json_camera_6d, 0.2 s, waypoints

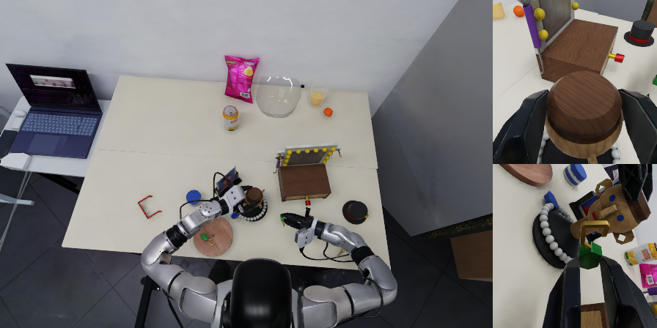R 131 183 891, -88 -21 43, 1 -90 -44, 15. L 24 105 884, 86 -26 45, 44 82 -37, 54. Camera 1001, 1 -40 -92
{"right": {"position": [0.131, 0.183, 0.891], "rotation": [-0.477, 0.383, -0.791, 0.006, -0.899, -0.438], "gripper": 0.015}, "left": {"position": [0.024, 0.105, 0.884], "rotation": [0.266, -0.516, -0.814, 0.445, 0.815, -0.371], "gripper": 0.054}}

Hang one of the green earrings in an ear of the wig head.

{"right": {"position": [0.131, 0.183, 0.891], "rotation": [-0.478, 0.383, -0.790, 0.005, -0.899, -0.439], "gripper": 0.000}, "left": {"position": [0.024, 0.107, 0.876], "rotation": [0.266, -0.451, -0.852, 0.256, 0.885, -0.389], "gripper": 0.014}}
